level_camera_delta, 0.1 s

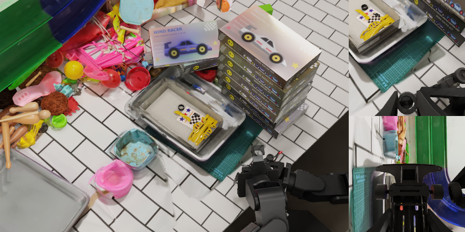R 223 1064 446, -95 0 30, 0 -100 0, 36. L 197 1006 431, -10 65 75, 99 1 13, 19. Camera 1151, 0 86 51, 100 0 0

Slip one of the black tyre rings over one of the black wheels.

R500500500500500500464 L500501498500500500496
